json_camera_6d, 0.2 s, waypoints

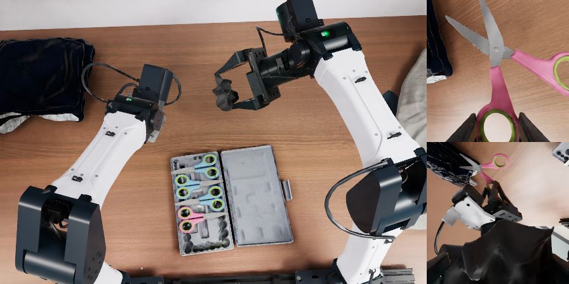R 30 -107 715, -81 24 54, 35 93 11, 68. L -191 -53 838, -38 -6 92, 83 43 37, 29. Camera 896, 0 -36 -93
{"right": {"position": [0.030, -0.107, 0.715], "rotation": [0.476, -0.279, 0.834, 0.353, 0.929, 0.109], "gripper": 0.068}, "left": {"position": [-0.191, -0.053, 0.838], "rotation": [0.416, -0.903, 0.113, 0.827, 0.427, 0.365], "gripper": 0.029}}

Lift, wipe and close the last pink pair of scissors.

{"right": {"position": [0.030, -0.107, 0.715], "rotation": [0.476, -0.278, 0.835, 0.353, 0.929, 0.108], "gripper": 0.028}, "left": {"position": [-0.175, -0.061, 0.817], "rotation": [0.625, -0.780, -0.021, 0.738, 0.582, 0.342], "gripper": 0.000}}
